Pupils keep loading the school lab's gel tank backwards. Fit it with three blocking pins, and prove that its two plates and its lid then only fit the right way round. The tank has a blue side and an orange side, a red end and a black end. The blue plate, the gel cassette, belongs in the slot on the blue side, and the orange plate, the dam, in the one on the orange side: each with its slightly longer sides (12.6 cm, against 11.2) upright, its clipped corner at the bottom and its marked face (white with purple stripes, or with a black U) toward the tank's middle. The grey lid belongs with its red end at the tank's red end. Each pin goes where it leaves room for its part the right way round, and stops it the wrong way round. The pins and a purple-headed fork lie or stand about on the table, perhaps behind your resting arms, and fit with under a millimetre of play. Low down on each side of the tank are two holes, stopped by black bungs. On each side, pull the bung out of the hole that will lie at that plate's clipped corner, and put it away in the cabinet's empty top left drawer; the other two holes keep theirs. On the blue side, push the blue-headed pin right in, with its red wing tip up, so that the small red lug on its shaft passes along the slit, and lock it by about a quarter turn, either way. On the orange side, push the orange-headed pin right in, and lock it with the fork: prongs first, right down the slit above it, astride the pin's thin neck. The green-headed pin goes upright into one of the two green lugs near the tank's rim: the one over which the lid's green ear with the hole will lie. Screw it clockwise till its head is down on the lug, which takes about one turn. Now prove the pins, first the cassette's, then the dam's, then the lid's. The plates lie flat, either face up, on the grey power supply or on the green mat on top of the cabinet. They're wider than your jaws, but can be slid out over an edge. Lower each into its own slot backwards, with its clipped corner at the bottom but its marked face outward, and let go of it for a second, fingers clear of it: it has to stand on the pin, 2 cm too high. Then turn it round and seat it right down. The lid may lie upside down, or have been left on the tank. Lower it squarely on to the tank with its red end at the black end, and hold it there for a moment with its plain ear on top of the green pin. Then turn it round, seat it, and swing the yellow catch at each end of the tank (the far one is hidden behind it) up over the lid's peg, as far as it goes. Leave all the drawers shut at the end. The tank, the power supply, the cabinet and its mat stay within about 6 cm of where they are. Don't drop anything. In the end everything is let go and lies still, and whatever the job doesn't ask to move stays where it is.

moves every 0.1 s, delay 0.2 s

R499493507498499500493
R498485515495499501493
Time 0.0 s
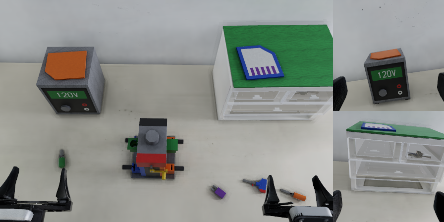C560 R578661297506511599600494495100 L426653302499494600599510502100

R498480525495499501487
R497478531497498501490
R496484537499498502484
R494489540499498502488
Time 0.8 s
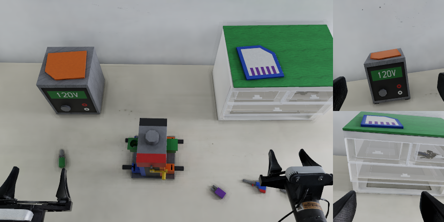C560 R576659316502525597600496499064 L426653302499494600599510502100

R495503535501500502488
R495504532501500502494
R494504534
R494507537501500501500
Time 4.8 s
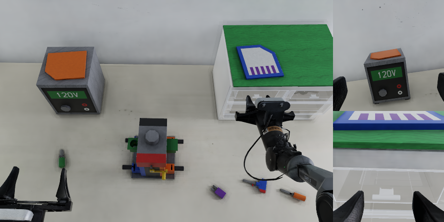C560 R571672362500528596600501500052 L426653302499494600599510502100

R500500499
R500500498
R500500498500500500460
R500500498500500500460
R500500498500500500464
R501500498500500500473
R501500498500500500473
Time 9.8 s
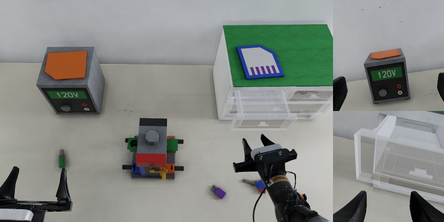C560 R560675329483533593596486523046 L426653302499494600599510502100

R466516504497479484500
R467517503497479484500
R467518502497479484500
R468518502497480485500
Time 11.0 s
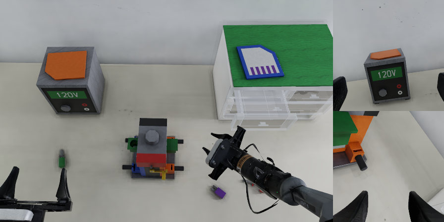C560 R531688333449554567549454574043 L426653302499494600599510502100

R476525505501481485500
R480523505501484487500
R483520504501487489500
R489515502500491493500
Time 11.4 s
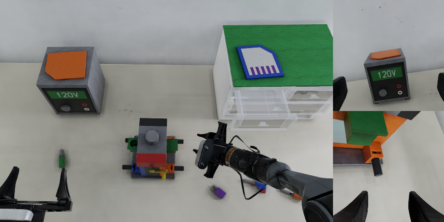C560 R522696335444562554522448582043 L426653302499494600599510502100

R491513503500494494500
R492512503500495495500
R492512503500496496500
R492511503500496496500
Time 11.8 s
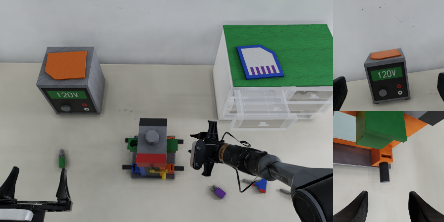C560 R519699336443565550512446583043 L426653302499494600599510502100

R493511503500496496500
R493510502500496496500
R493511502500496496500
R495509501500497497500
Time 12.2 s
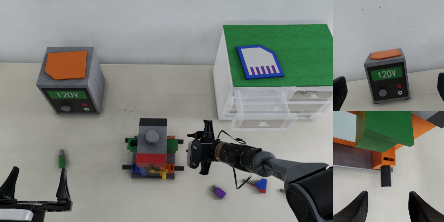C560 R517701337443567548508446584043 L426653302499494600599510502100

R497506501
R498505500
R498504500
R498504500
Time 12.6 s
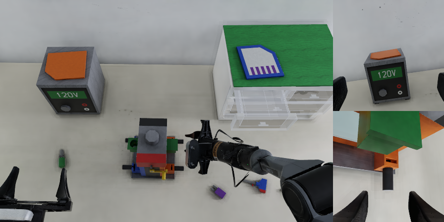C560 R516702338443567547505446584043 L426653302499494600599510502100

R498504499
R499504499
R499503500
hold
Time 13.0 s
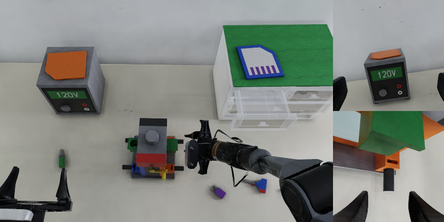C560 R515703338443568547504446584043 L426653302499494600599510502100

hold
hold
hold
R495503503
R490506507500501501500
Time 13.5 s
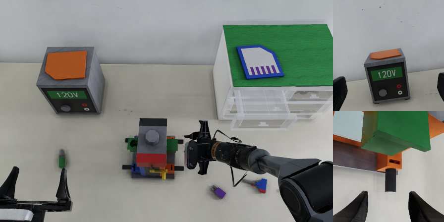C560 R515704338443568546503446584043 L426653302499494600599510502100

R488508508
R489508508
R492507507
R495504504
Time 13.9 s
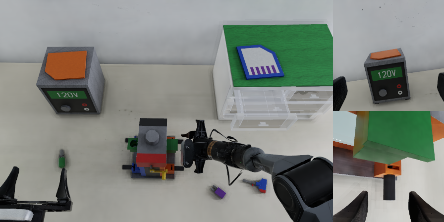C560 R512706340443568547504446584043 L426653302499494600599510502100

R496504503
R496504503
R495505504
R495506504
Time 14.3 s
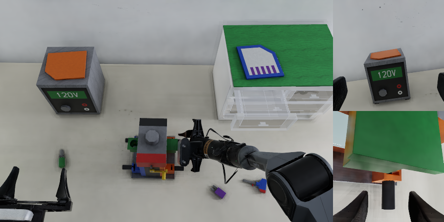C560 R510708341443568547505446584043 L426653302499494600599510502100

R495505504
R497503503
R499500501
hold
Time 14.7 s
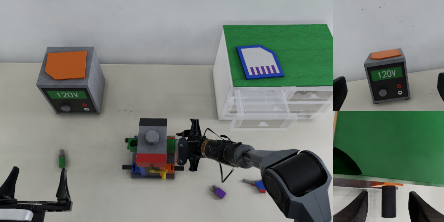C560 R509710342443568547504446584043 L426653302499494600599510502100

hold
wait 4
R500500500500500501460
R500500500500500501460
R500499500500500501473
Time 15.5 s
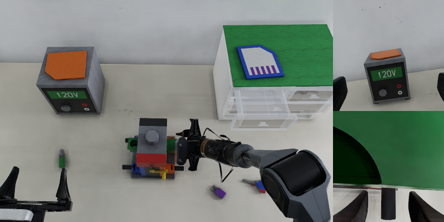C560 R509710343443568547505446584028 L426653302499494600599510502100

R499500499500500501487
R499500499500500501487
R499500499500499501487
hold
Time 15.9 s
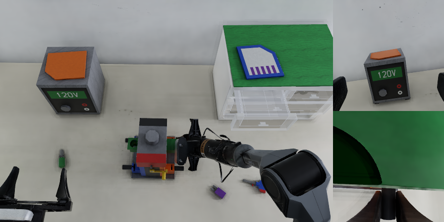C560 R509710343443568547505446584014 L426653302499494600599510502100

hold
hold
hold
R506500500
R514500501500500500490
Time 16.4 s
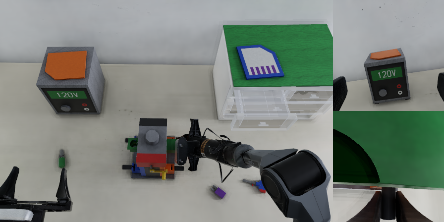C560 R509710342443568547505446584014 L426653302499494600599510502100

R520500501
R522500501
R524500501
R524500500
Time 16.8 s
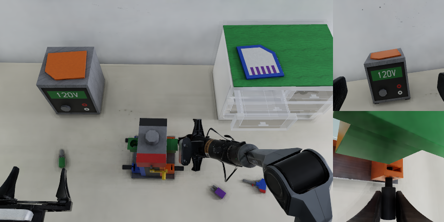C560 R513710342442567546504446584014 L426653302499494600599510502100

R528492504504504495490
R531484507508505491490
R530465506513507487490
R529453503514510484490
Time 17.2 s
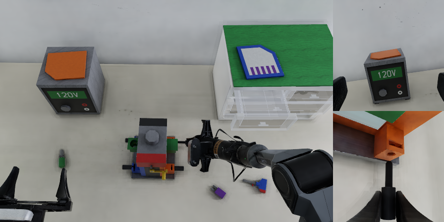C560 R519708342444567549504443582014 L426653302499494600599510502100

R528444497513511484490
R526441492511511486490
R528441489508510488490
R530442488507510489490
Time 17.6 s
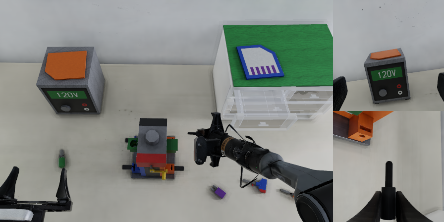C560 R528690343460565565501429571014 L426653302499494600599510502100

R533443489504511490490
R535443491503511491490
R538443495500510490490
R541445497498510491490
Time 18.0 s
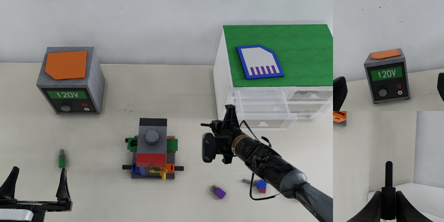C560 R536673340472562573500424565014 L426653302499494600599510502100

R543459503494510492490
R544473507491509492490
R542482510489508492490
R528491505491505495490
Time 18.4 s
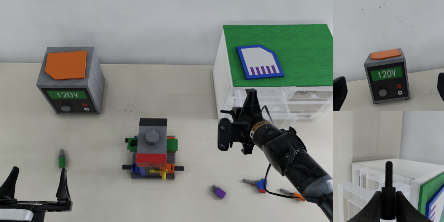C560 R549654341487565575499425566014 L426653302499494600599510502100

R528500508489504496490
R532506512487504496490
R537508515485505495490
R529518515483503496490
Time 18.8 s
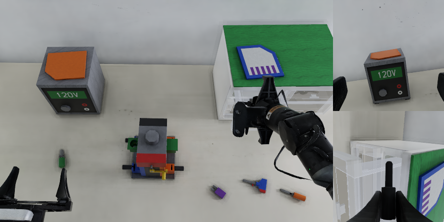C560 R558652345494572570499430572014 L426653302499494600599510502100

R519525514483501498490
R512528511484500500490
R509524508487500500490
R506520505490500500490
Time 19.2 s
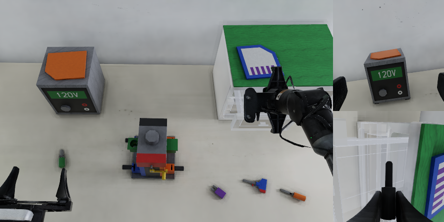C560 R568659352499583556498444583014 L426653302499494600599510502100

R503516503492500501490
R501513501493500501490
R501510500494500501490
R501509500494500501490
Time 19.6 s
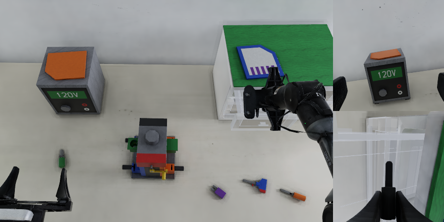C560 R569665355499587549498451587014 L426653302499494600599510502100

R502508499495500501490
R501508499495500501490
R501508499495500501490
R501506499495500501490
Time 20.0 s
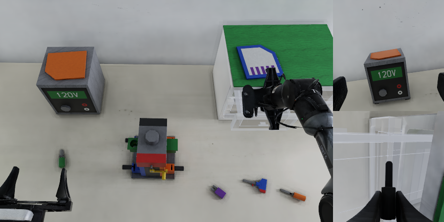C560 R569668356499588547498453588014 L426653302499494600599510502100

R501503497496500501490
R501501496497500501490
R501500496
R501500496
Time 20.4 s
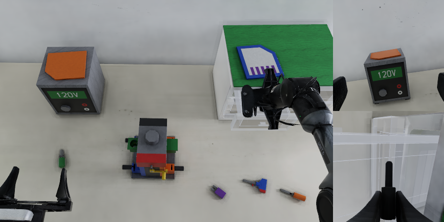C560 R569670356498589545497455589014 L426653302499494600599510502100

R501500496
R501500497
R501500498
hold
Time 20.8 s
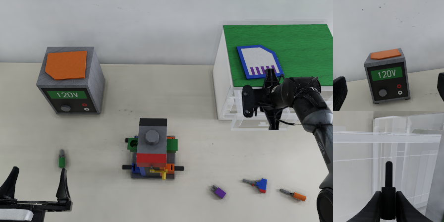C560 R569670355498590544498456590014 L426653302499494600599510502100

hold
hold
hold
R500500500500500500515
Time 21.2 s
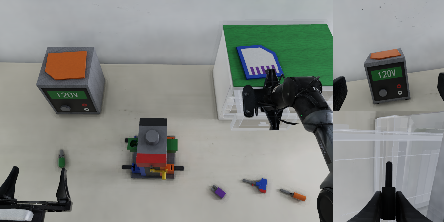C560 R569670355498590543498457590014 L426653302499494600599510502100

R500500500500500500515
R500500500500500500511
hold
hold
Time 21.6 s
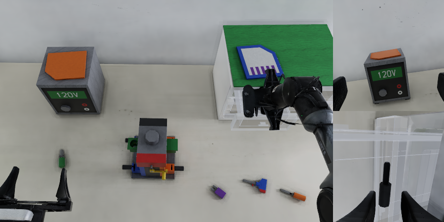C560 R569669355498590543498457590027 L426653302499494600599510502100

hold
R500487500
R500474499
R484468494
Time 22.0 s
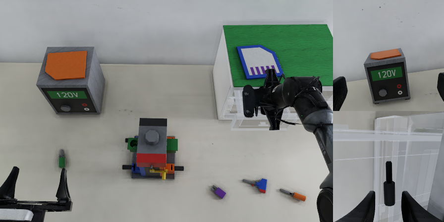C560 R569669355498590543498457590027 L426653302499494600599510502100

R468467488
R457475484500500501500
R455482482
R458488482501500501500
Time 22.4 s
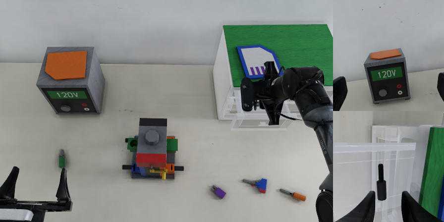C560 R562659354497591542497458591027 L426653302499494600599510502100

R471491488
R472494487501501501505
R468497485501501501505
R463498483
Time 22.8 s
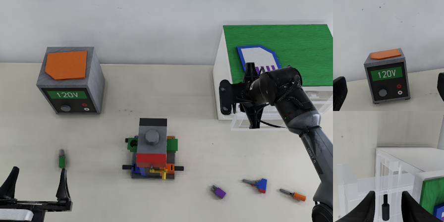C560 R549657349495591542497458591029 L426653302499494600599510502100

R471499486
R471501485
R469503483500500501500
R465505481
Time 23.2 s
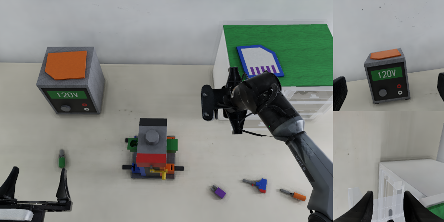C560 R538657345495590543498457590032 L426653302499494600599510502100

R472504485
R472504485
R469506483501501500500
R465509481501501501500
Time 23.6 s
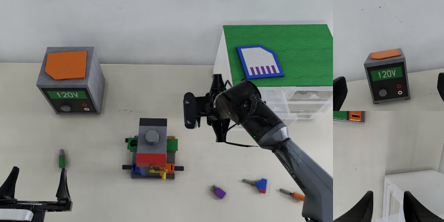C560 R527658341493590543498457590032 L426653302499494600599510502100

R473509485
R473510485501501500505
R469510485502500501505
R464511483
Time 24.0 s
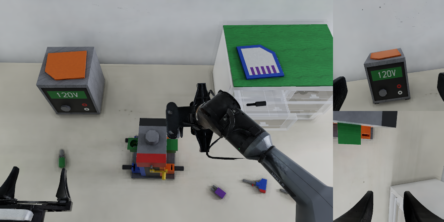C560 R518660335493590543498457590034 L426653302499494600599510502100

R470509486
R470509486
R468509484502500501500
R463509482503501502500
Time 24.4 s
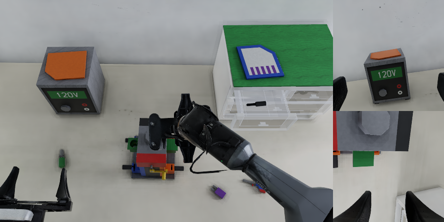C560 R508663329493590543498457590036 L426653302499494600599510502100

R471506486503500502500
R470507486503500502500
R467508485503500503500
R463510484504501503500
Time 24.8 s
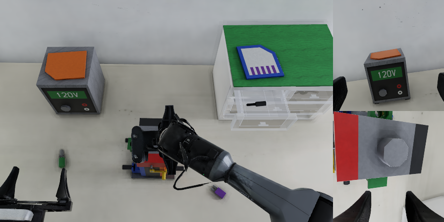C560 R498667324493590544498456590036 L426653302499494600599510502100

R470507486503500503500
R470510487503500503500
R467513486504500503500
R464516485504500503500
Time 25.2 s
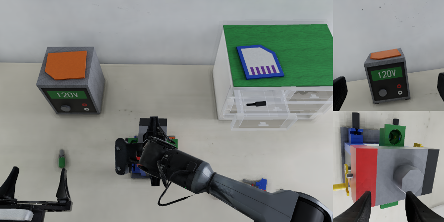C560 R488671318492589545499455589036 L426653302499494600599510502100

R471512487504500502500
R472515491504500502500
R471520494505501502500
R468526495505501503500
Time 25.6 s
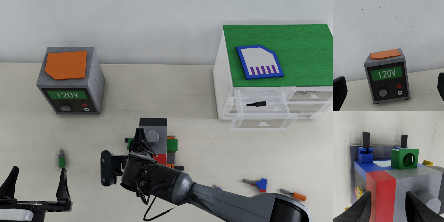C560 R480676314492588547500453588036 L426653302499494600599510502100

R475520495504500503500
R479523498504500502500
R482525501505500502500
R483527502505500502500
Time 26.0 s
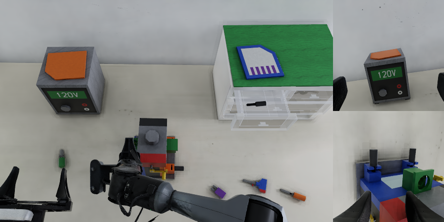C560 R473685313493586550502450587036 L426653302499494600599510502100

R485525501504500502500
R489517500503500501500
R493513501
R495511502
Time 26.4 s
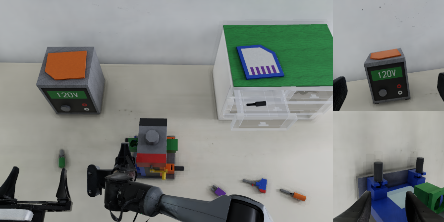C560 R469695314494584553503447585036 L426653302499494600599510502100

R494509502502499502500
R496509502
R497510502
R498510501502500500500
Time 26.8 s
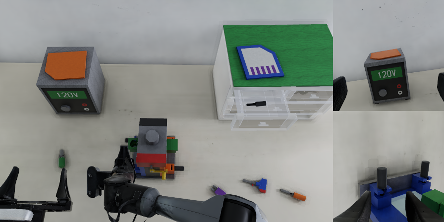C560 R468698315493584554504446584036 L426653302499494600599510502100

R498510501
R498509502
R498506501
R498503500
